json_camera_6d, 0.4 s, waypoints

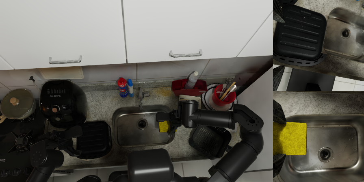R 197 224 1267, -17 41 89, -3 -91 42, 65. L -312 290 1117, 32 30 90, 32 86 -40, 90. Camera 1377, 0 -42 -91
{"right": {"position": [0.197, 0.224, 1.267], "rotation": [-0.984, -0.047, -0.170, -0.028, -0.909, 0.415], "gripper": 0.065}, "left": {"position": [-0.312, 0.290, 1.117], "rotation": [0.890, -0.418, -0.182, 0.321, 0.858, -0.402], "gripper": 0.090}}

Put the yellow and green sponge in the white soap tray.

{"right": {"position": [0.319, 0.132, 1.314], "rotation": [-0.979, -0.169, -0.113, 0.108, -0.904, 0.415], "gripper": 0.053}, "left": {"position": [-0.312, 0.290, 1.117], "rotation": [0.890, -0.419, -0.182, 0.321, 0.857, -0.402], "gripper": 0.090}}
